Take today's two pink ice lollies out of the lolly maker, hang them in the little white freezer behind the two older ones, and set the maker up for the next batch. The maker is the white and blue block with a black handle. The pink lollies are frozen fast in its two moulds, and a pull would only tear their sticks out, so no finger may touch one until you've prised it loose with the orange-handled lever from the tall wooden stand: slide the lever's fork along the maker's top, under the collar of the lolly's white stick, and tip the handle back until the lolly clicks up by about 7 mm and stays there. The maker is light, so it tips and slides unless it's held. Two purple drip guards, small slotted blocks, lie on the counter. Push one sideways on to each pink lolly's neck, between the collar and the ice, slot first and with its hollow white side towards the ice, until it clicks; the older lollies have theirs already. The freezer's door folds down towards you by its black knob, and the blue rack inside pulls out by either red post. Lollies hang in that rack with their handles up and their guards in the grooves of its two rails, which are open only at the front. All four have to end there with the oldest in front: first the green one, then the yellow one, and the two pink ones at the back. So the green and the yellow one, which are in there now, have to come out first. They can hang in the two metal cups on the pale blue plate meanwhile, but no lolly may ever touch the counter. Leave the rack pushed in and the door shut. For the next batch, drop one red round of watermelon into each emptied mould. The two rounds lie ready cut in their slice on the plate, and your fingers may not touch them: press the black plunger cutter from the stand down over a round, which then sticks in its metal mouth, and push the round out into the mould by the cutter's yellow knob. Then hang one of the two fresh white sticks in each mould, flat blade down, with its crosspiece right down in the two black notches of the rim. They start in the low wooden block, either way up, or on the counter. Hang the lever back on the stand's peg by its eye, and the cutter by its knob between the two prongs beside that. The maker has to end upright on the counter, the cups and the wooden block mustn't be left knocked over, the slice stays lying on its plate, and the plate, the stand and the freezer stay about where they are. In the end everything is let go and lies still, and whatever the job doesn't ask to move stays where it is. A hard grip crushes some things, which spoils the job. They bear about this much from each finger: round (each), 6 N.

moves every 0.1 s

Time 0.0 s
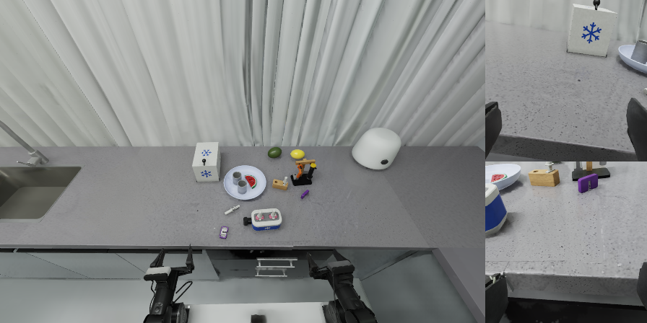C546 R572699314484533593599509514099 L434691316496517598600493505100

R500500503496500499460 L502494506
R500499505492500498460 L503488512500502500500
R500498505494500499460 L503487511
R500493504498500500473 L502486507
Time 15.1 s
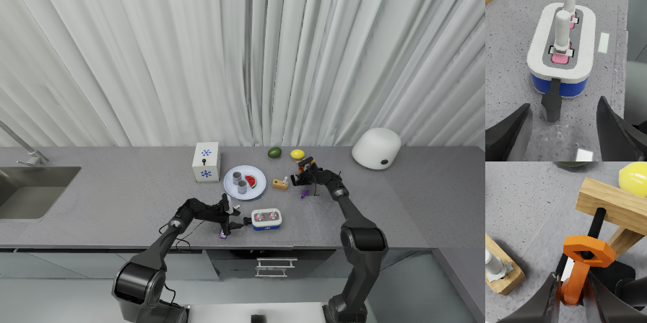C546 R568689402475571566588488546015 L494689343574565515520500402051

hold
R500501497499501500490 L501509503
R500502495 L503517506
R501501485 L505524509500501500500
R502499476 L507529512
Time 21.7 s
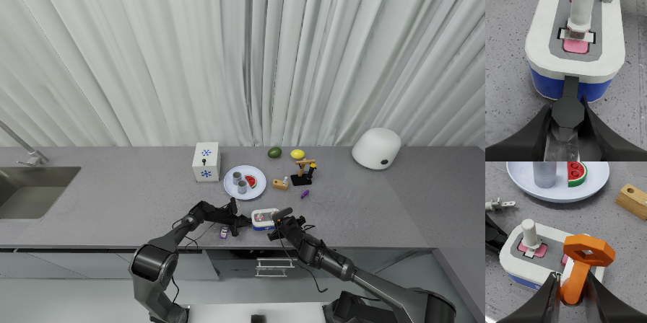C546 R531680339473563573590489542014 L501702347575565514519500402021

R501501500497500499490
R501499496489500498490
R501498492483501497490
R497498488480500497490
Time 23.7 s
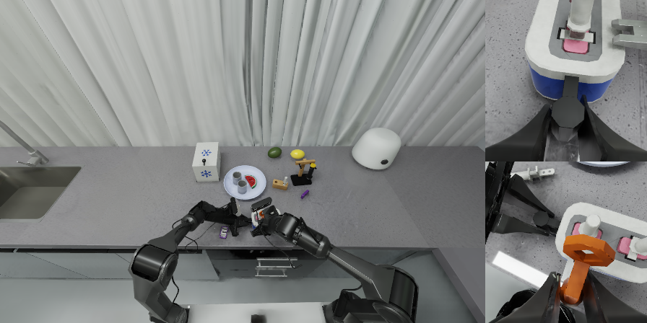C546 R517678334477586545590501545014 L501702347575565514519500402021

R501498499
R501498499
R501498499
R501498500
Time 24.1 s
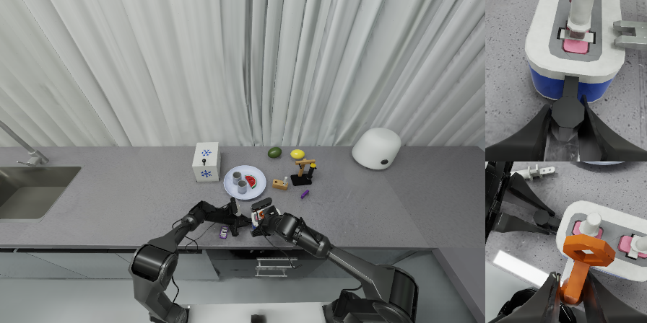C546 R516678334477587544590501544014 L501702347575565514519500402021

R501498500
hold
hold
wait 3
R500501507
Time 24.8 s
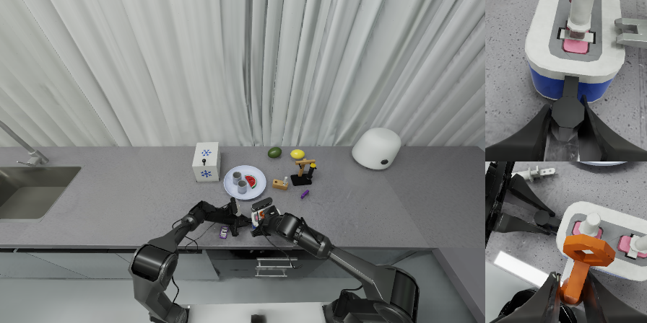C546 R517678334477586545590502544014 L501702347575565514519500402021

R499502514
R498502518
R496503519
R494503519
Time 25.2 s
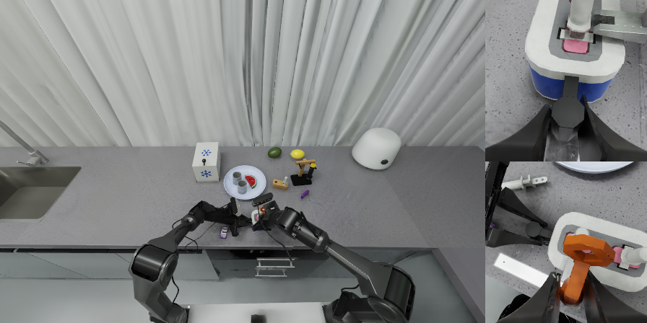C546 R517678339477587545591502542014 L501702347575565514519500402021

R494503519
R495503512505499500490
R497503506509499500490
R499504501513499500490
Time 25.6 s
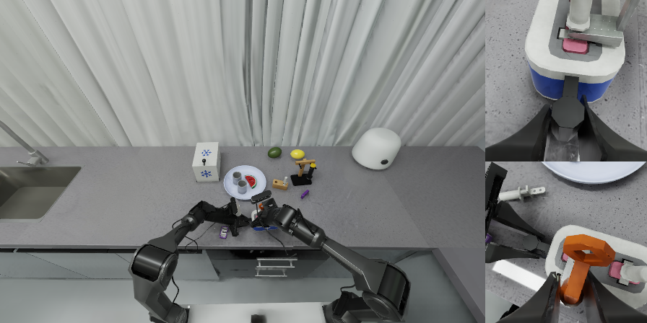C546 R516678342477585547591501542014 L501702347575565514519500402021

R500503497516499501490
R501503495518499501490
R501503494518499501490
R501503495518499500490
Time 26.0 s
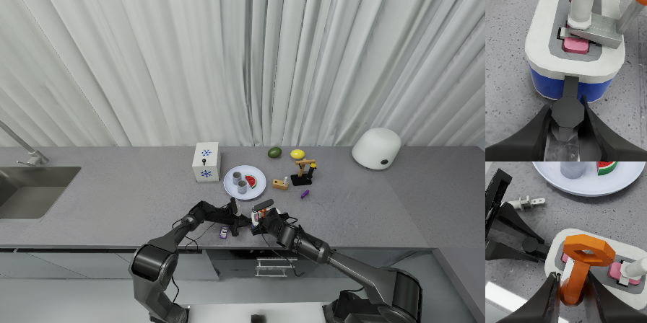C546 R517679339475574562591496542014 L501702347575565514519500402021

R502504496518499500490
R503504497517499499490
R504504498516499499490
R502502500507499497490
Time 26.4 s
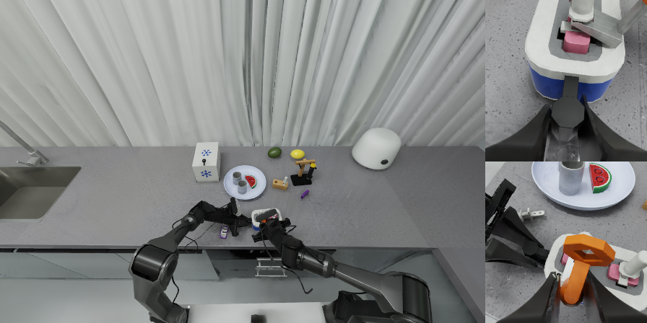C546 R517680337473563573591492541014 L501702347575565514519500402021

R501501502498499496490
R501500494494499495490
R501499488494499495490
R501500485495499495490
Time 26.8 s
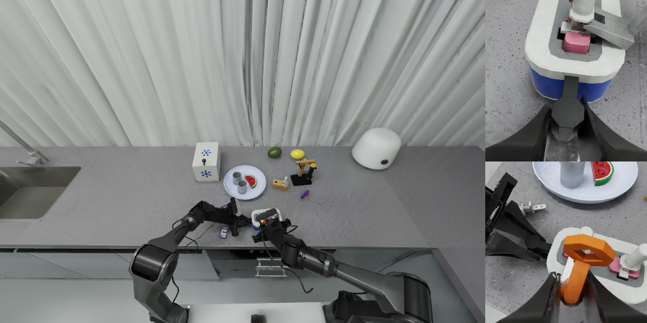C546 R517679336473567569591494541014 L501702347575565514519500402021

R501499489497499496490
R501493486497499496490
R501489482495499496490
R502490486497499496490
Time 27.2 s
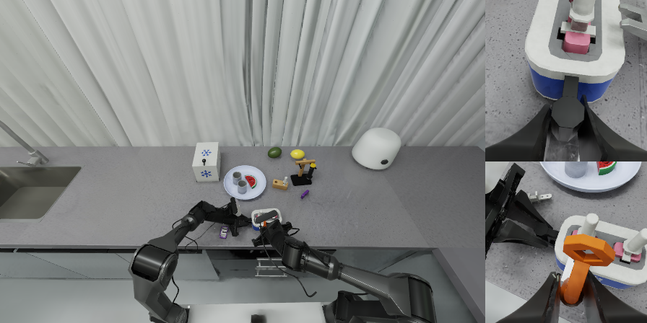C546 R517677330474572565591496541014 L501702347575565514519500402021

R502496492499499496490
R501500498501499496490
R501501501501499496490
R500501501501499497490
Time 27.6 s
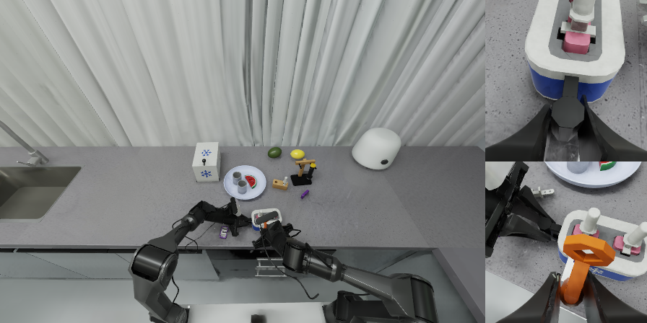C546 R517676328474573564591496541014 L501702347575565514519500402021

R500501501502498497490
R500502501501499497490
R500502502
R500501502
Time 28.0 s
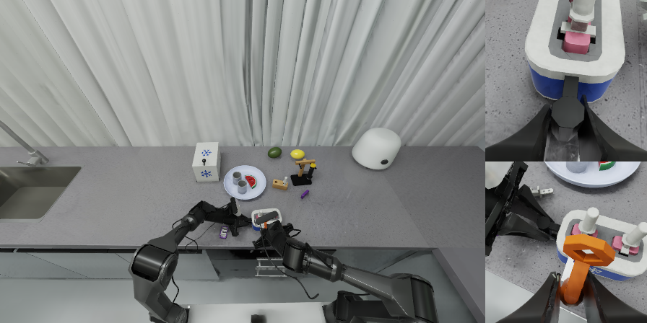C546 R518676328475573564591495542014 L501702347575565514519500402021

R499501502
hold
hold
hold
